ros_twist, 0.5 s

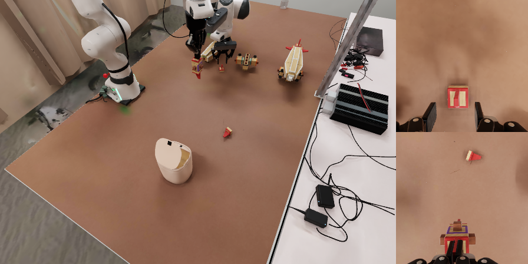R 463 -490 370, 0 -1 -100, 2 -100 1, 6. L 385 -68 64, 0 0 -100, -84 -55 0, 49. Camera 861 -1146 848, -33 52 -78, 87 50 -3

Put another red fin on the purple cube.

right_twist: {linear: {x: -0.003, y: -0.001, z: -0.004}, angular: {x: 0.00, y: 0.00, z: 0.00}}
right_gripper: {position: 0.000}
left_twist: {linear: {x: -0.001, y: 0.001, z: -0.072}, angular: {x: 0.01, y: 0.01, z: 0.02}}
left_gripper: {position: 0.049}
